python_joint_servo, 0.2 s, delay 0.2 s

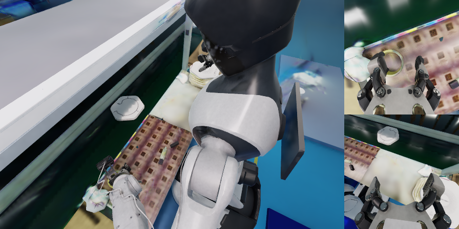R joints -124 -62 167 -130 4 -39 79, 258 -440 281, 77 33 -54, 39 -92 -1, 120. L joints 94 -13 -66 -117 23 12 -21, 389 323 67, 63 -23 -74, -34 -94 0, 75. Camera 48 363 845, 26 -52 -81, -89 -45 0
right.servo_j([-2.165, -1.078, 2.907, -2.266, 0.063, -0.675, 1.372])
right.gripper.move(0.120)
left.servo_j([1.646, -0.223, -1.155, -2.040, 0.398, 0.216, -0.364])
left.gripper.move(0.075)

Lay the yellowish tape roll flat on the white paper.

left.servo_j([1.642, -0.292, -1.112, -2.010, 0.469, 0.219, -0.356])
